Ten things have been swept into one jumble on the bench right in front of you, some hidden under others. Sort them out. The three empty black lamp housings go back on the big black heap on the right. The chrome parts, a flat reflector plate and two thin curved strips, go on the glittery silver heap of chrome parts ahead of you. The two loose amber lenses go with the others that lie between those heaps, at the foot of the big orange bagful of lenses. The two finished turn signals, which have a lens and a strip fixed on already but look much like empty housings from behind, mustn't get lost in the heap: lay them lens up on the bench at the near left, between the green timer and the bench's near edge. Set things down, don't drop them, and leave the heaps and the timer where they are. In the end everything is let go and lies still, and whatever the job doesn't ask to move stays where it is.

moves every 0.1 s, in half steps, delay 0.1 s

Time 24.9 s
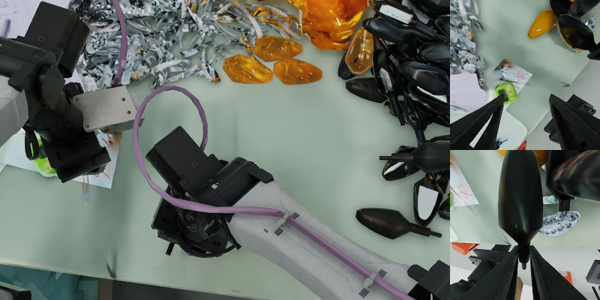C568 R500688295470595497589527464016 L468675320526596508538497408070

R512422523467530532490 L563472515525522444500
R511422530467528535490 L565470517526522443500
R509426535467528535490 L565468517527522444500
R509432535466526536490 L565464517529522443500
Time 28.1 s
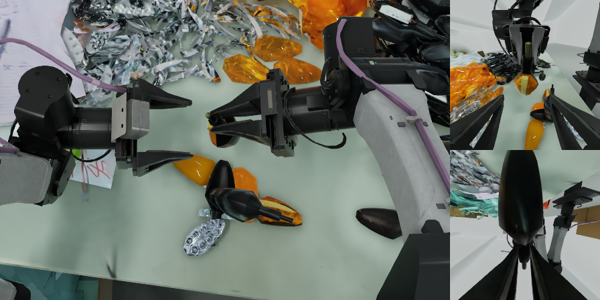C568 R511656323408538498508516402016 L501665325600501507506517402070

hold
hold
hold
hold
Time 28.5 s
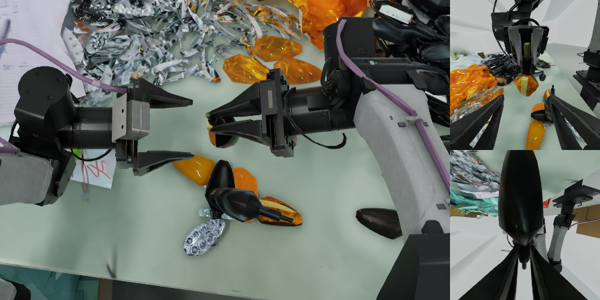C568 R510656323407538498508515402016 L501664324600501506506518402070

hold
L506500505505510510500
L515500507511520520500
L520500507516528530500
L522514493514534536500
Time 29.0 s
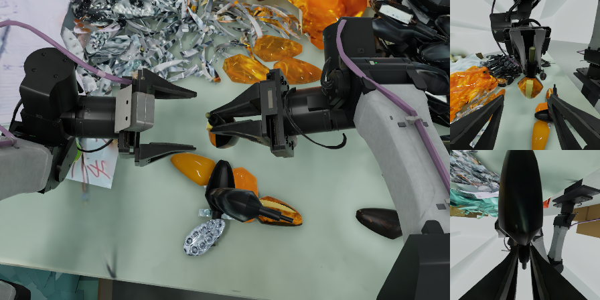C568 R510656322407538498508515402016 L503660329600506502500528404070

L525540477499528531500
L529548467492522525500
L529550467490514518500
L521550476488506514500
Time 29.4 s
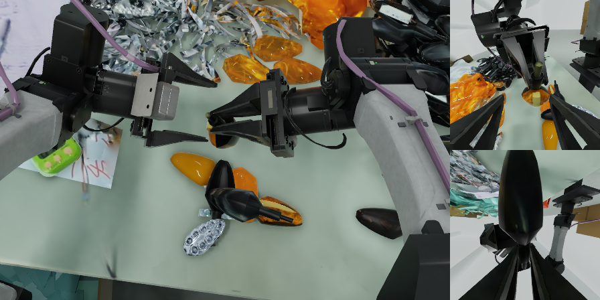C568 R510656322407538498508515402016 L509660327598516490485531406070

L518538489492502509500
L515532495492500506500
L517528496493500505500
L517526499493498505500
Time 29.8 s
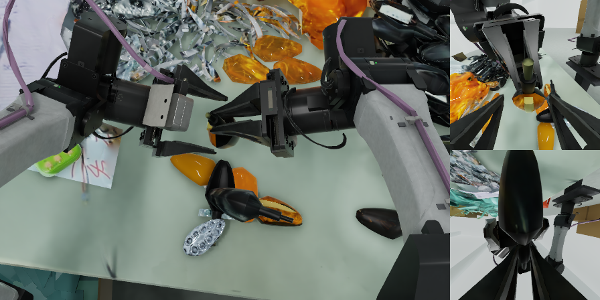C568 R510656322407538498508515402016 L511662326598519489483530406070

L517526499493498505500
L511526499492498503500
L505526497492498503500
L500524497492498503500
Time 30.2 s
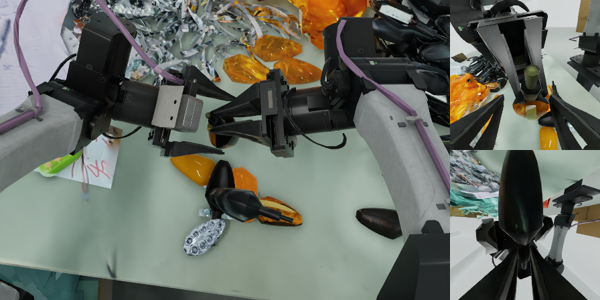C568 R510656322407538498508515402016 L514663326598519489483531406070

L498524496492498503500
L498524496492500503500
L500524494490500505500
L498520496492500503500
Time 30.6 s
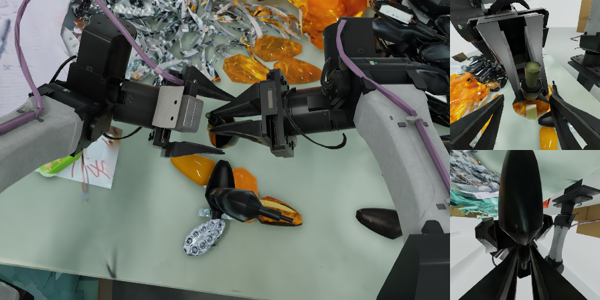C568 R510656322407538498508515402016 L514664326598519489484530406070

L500514494495500503500
L498508496
L501504498
hold
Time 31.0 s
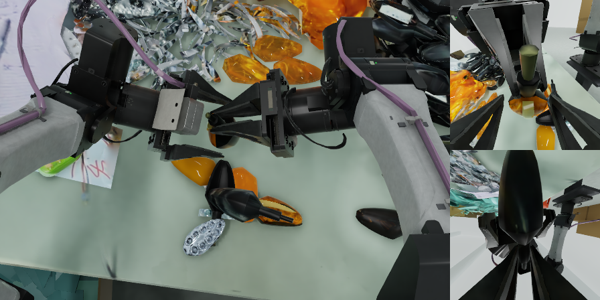C568 R510656322407538498508515402016 L514665325597520489484528405070

hold
hold
hold
hold
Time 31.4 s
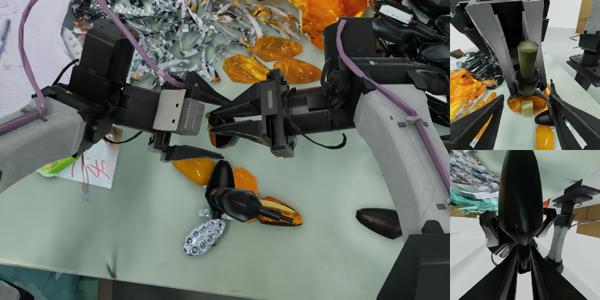C568 R510656322408538498508515402016 L514666325597520489483527405070

L499498502500500500475
L499498502500500500475
L499498502501500498486
L499498502501500498492
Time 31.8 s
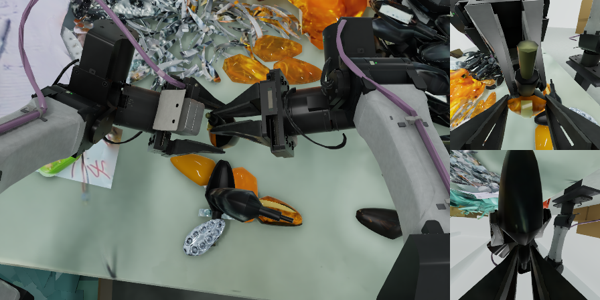C568 R511656322408538498508515402016 L514666325597521489483526405053

L500498503501500498492
L500498503501500498492
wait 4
R500500500500500500516 L500498500500500500460
R500498500500500500516
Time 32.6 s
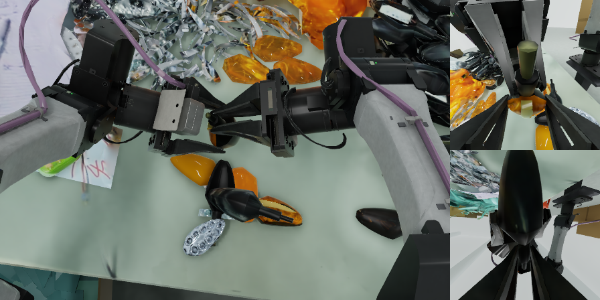C568 R511656323408538498508515402017 L514666325597520489483527405053

R500498500500500500514
hold
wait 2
R522496496503500500500 L470490503
R545492494504498498500 L442484505
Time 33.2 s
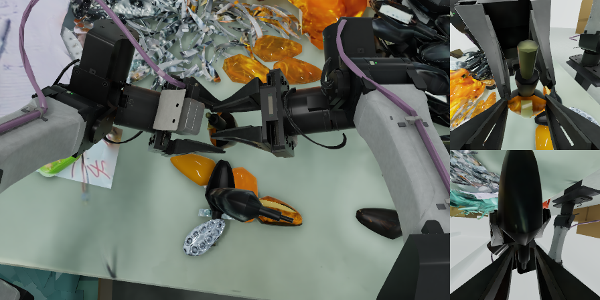C568 R511656322408539498509515401031 L513667325597521488483526405053

R544490496 L444482504
R532496496517492493500 L436478492506502508490
R518506489525486487500 L430480474506504518490
R512508492523488486500 L440480469507506517490
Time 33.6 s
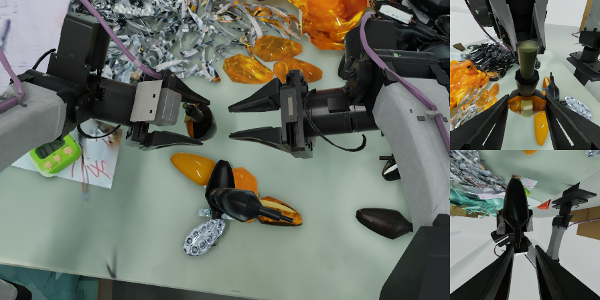C568 R517655322408540499510519402031 L504666328596525491485524404053

R514510493530484481500 L429490462505502528490
R514510493535482478500 L423506451501502538490
R512506495530484481500 L439504457501502533490
R512506495534482479500 L430502458503500537490
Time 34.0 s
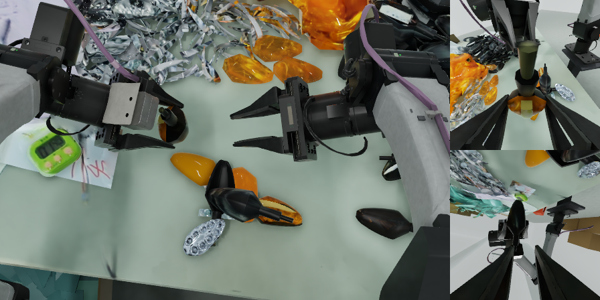C568 R518658321412547497518528406031 L493665326592539494483524404053

R514506493538478478500 L423506454501500541490
R512500495534480482500 L436502460501500535490
R511502494536478481500 L431502461501500538490
R509504492538474478500 L425504458500500543490
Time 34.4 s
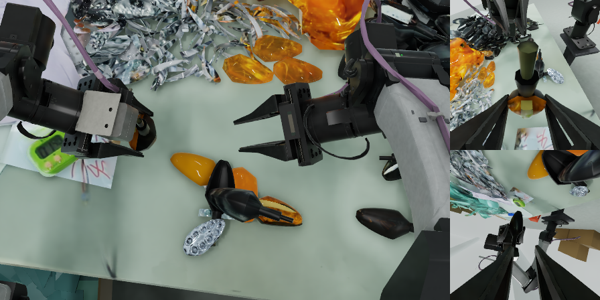C568 R520660320416554497528538412031 L484667322584554496481523404053

R508502494533478481500 L437502463498500536490
R509502492536474481500 L428504461500498540490
R511506494537470479500 L423508457499498544490
R510502495531476482500 L435506462498498536490
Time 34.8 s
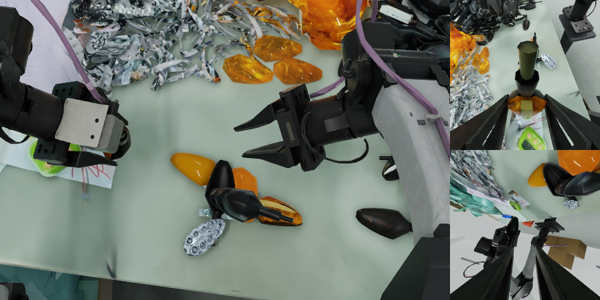C568 R521662319421561495540546421031 L474668319572569500480520404053

R508502494533472481500 L429512460498500538490
R511504494537468479500 L425522456496500541490
R510502495531472482500 L438518462495500536490
R510502495534470482500 L435528456496498539490
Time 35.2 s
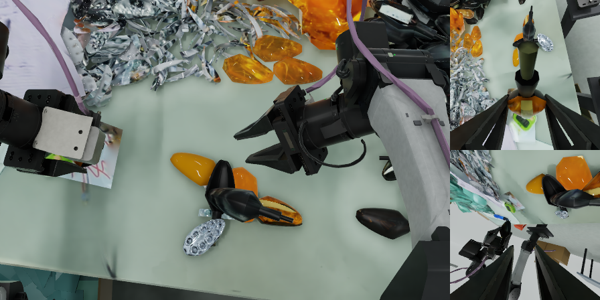C568 R521664318426567493553551433031 L464670317558581504480519404053

R511504494536466481500 L431540451492498543490
R508500497530472484500 L442538454493498536490
R510502495531468482500 L439544460494498540490
R512506495534464479500 L438554465496496544490
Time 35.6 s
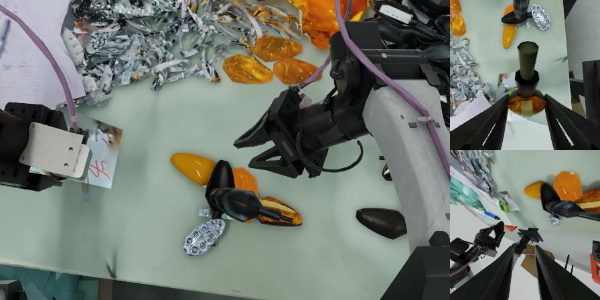C568 R522665317432572491564554446031 L457675313543590504479514403053

R514508493538458478500 L435566465498494551490
R514508493539454476500 L436568470500492555490
R517510493539452476500 L442564479501492557490
R517512493537450476500 L448560484503490558490
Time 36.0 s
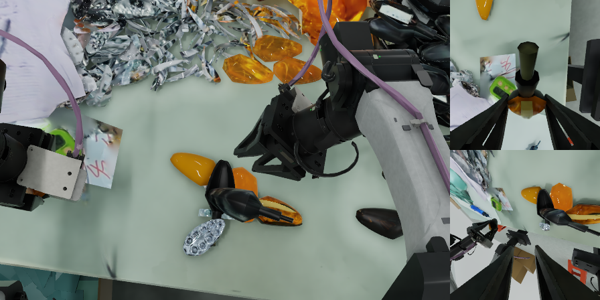C568 R523667315441580490578554468031 L449685308520598504479508403053

R518512492537450476500 L454554489503488558490
R516512490534448476500 L457550492504488559490
R516512490534448476500 L461546496504486559490
R518514489531448477500 L464546495504484559490
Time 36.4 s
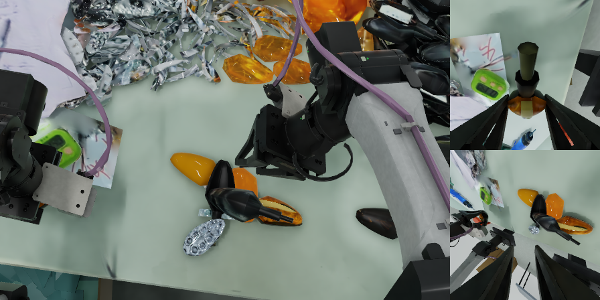C568 R523669314451586489587549495031 L446694307494600505478504402053

R519516490530448478500 L467540495504484559490
R519518490528446477500 L470532495505482558490
R519518490527446478500 L471524496507484553490
R518518492527446478500 L470520495506486548490
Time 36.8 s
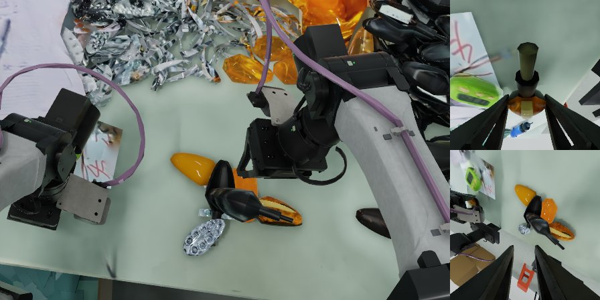C568 R524672312462592488589540522031 L446701307470595504482499402053

R518518492527446478500 L471512493507488535490
R518516494527444478500 L471510493504490522490
R517516496526444480500 L473510492502492515490
R518516497526444480500 L474510490499496513490
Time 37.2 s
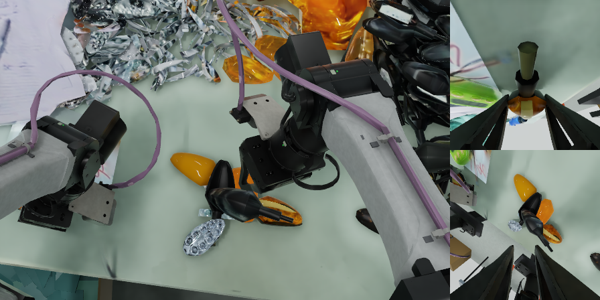C568 R525674310473595488583530548031 L446702308461592506485500401053

R518516497524444478500 L475510489498498514490
R517514499523444480500 L476508487497498513490
R517514502523444480500 L475508486497498513490
R518514500521444479500 L476508487495498512490
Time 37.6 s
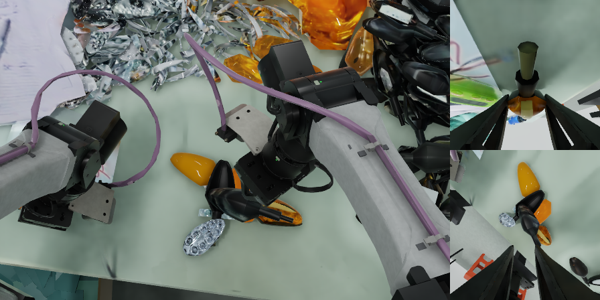C568 R526677308483598490569519570031 L445702308461592507486501401053

R517514499521444479500 L476508487495500512490
R517512499520444480500 L476510487495500512490
R516508503516460485500 L478508489496500510490
R514508505514460483500 L478508489496500510490
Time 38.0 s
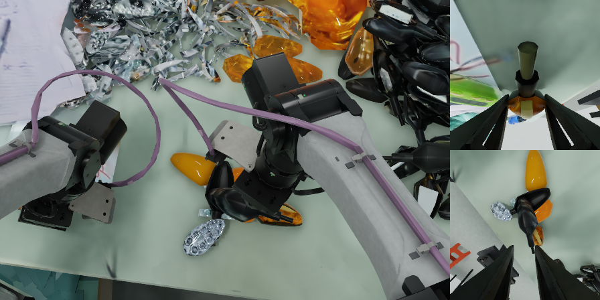C568 R527680306493600493551509586031 L445702308461592507486501401053

R514508505514456483500 L479508487495500512490
R511506502513462485500 L478508486495500512490
R510502504511476491500 L478508486495500512490
R509498508508486494500 L478508489496500510490
